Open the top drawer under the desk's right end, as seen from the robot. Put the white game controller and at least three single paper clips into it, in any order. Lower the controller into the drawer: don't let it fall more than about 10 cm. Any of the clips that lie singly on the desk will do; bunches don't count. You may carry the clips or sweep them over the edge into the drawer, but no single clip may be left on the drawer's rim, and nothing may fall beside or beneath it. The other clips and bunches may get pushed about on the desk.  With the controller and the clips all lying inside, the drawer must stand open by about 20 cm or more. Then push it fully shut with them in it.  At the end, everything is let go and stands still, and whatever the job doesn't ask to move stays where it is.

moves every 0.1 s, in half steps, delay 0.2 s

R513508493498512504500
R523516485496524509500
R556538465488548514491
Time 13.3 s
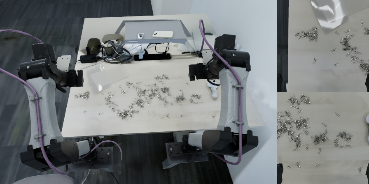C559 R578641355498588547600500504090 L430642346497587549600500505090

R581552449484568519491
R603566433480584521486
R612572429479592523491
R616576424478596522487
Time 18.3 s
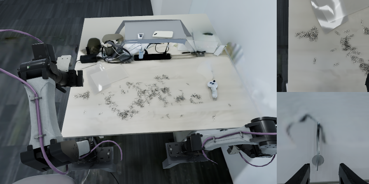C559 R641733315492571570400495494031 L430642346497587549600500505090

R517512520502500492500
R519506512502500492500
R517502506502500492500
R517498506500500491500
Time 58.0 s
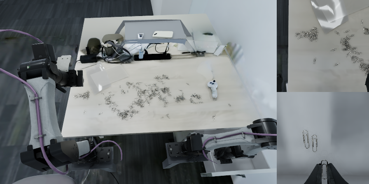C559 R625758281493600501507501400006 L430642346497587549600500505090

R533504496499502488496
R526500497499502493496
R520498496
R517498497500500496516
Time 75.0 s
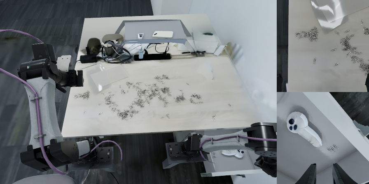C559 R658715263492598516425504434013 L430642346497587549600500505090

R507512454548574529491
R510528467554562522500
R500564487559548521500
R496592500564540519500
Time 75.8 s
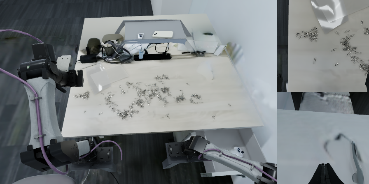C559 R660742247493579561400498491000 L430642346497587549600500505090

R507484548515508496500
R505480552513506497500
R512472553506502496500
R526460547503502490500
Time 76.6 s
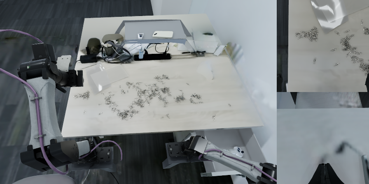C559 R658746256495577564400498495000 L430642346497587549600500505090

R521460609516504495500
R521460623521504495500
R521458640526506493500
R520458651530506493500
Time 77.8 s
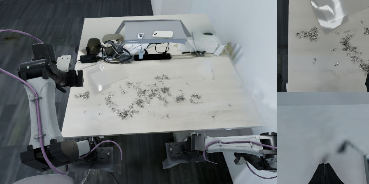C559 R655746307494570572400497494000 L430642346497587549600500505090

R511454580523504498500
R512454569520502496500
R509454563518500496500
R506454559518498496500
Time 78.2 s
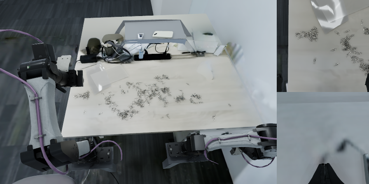C559 R654746316494568573400496496000 L430642346497587549600500505090

R506454550518498496500
R509454540518498496500
R508454533518498496500
R509454531518498496500
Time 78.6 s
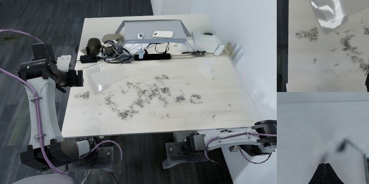C559 R654746319494568573400496496000 L430642346497587549600500505090

R510454530518496496500
R507454530518496496500
R508458529518496496500
R505464525515498496500
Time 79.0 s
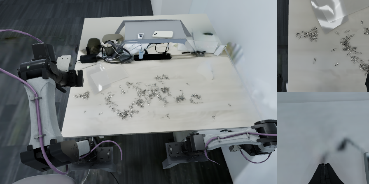C559 R654744320495567574400497496000 L430642346497587549600500505090

R502476519513498500500
R499484515511498501500
R499484515511498501500
R499484515511498501500
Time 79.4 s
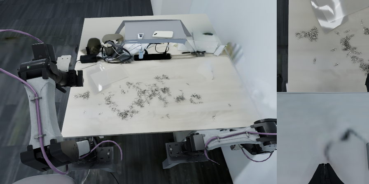C559 R655742320495566575400498495002 L430642346497587549600500505090

R499484515511498501500
R499484515511498501500
R499484515511498501500
R499484515511498501500
R499484515511498501500
R499484515511498501500
R499484515511498501500
R487480503512494504514
R476478490511490505506
R480468456508492506508
R491464424503496504500
R487452402490500502527
R480444385478504500523
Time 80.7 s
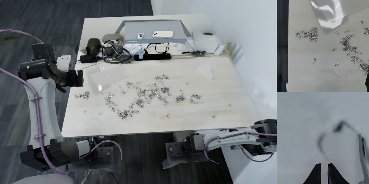C559 R653737319491561579400497491011 L430642346497587549600500505090

R473444397473502500524
R463458412471498504513
R461490431473498509511
R460510442474498512505
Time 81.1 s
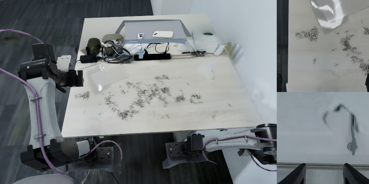C559 R655723307499563578400504495046 L430642346497587549600500505090

R464524451478498513500
R472528457479498510500
R478528460480498508500
R479528461480500508500
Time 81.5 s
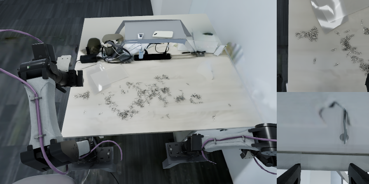C559 R652721305497565576400502494051 L430642346497587549600500505090

R481528462480500508500
R481528462482500509500
R484526465483500507500
R487522473486498506500
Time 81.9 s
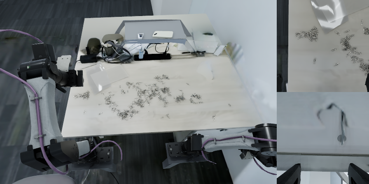C559 R652721303497566575400501495051 L430642346497587549600500505090

R488520485488498505500
R492514494494498504500
R495510497
R498506499
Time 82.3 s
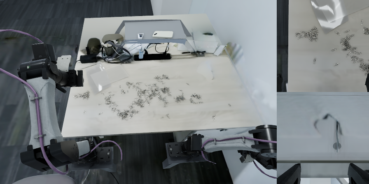C559 R650723300495571571400499494051 L430642346497587549600500505090

R500504500
R499504502
hold
hold
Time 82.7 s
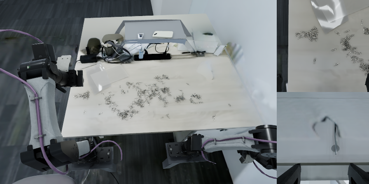C559 R650724300495571570400499494051 L430642346497587549600500505090

hold
hold
hold
hold
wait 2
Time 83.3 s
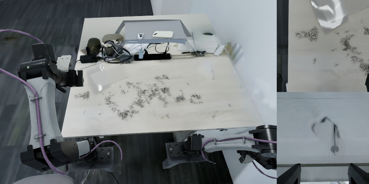C559 R650724300494571570400498494051 L430642346497587549600500505090

hold
hold
hold
hold
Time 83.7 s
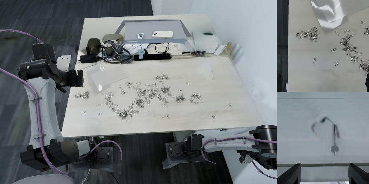C559 R650724300494571570400498494051 L430642346497587549600500505090

hold
hold
hold
hold
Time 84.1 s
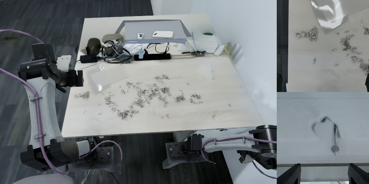C559 R650724300495571571400498494051 L430642346497587549600500505090

hold
hold
hold
hold
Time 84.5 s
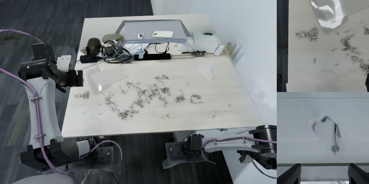C559 R650724300495571571400498494051 L430642346497587549600500505090

done
